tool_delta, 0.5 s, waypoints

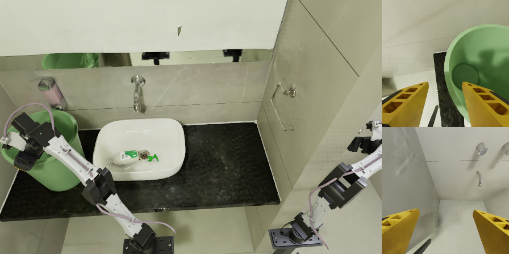R 700 854 684, -7 55 83, 100 3 7, 94. L -620 825 571, -67 74 6, 11 1 99, 58. Camera 1172, 0 75 66, 100 0 0

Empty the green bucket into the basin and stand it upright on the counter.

R500500500 L497502506500498501499
